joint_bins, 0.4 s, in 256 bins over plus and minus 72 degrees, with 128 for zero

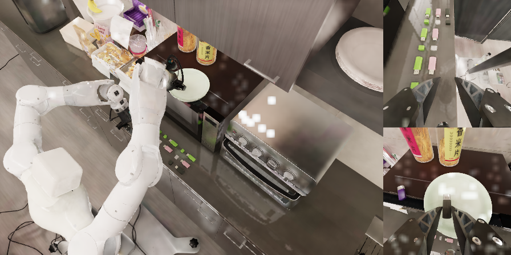R joints 35 -93 -24 -45 169 50 -51, 626 69 350, 60 13 -79, 22 -98 1, 18. L joints 2 -29 10 -91 -38 21 -62, 433 176 41, 2 -50 -86, -100 -4 0, 32. Camera 123 -486 1242, 37 35 -86, 69 -72 0

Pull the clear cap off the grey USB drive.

132 134 130 119 127 134 132 0 128 127 128 129 129 128 127 109
